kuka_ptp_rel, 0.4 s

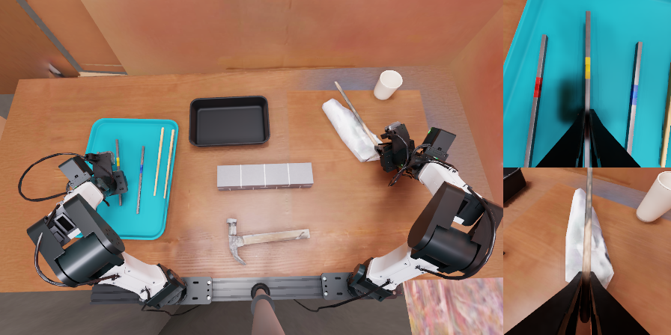R joints -29 104 56 -11 -35 -44, 397 -368 76, 65 28 -71, 41 -91 2, 11. L joints 38 106 52 -9 13 25, 334 464 29, 49 9 -87, 18 -98 0, 6. Camera 30 30 913, 35 0 -94, -3 -100 -1

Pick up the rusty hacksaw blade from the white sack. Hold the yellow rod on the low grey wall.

R: PTP_REL {A1 -1.10, A2 0.39, A3 3.08, A4 -5.95, A5 -3.86, A6 1.12}
R: GRIP(0.0)
L: PTP_REL {A1 -1.76, A2 -4.70, A3 0.19, A4 -5.58, A5 1.11, A6 2.46}
L: GRIP(0.0)
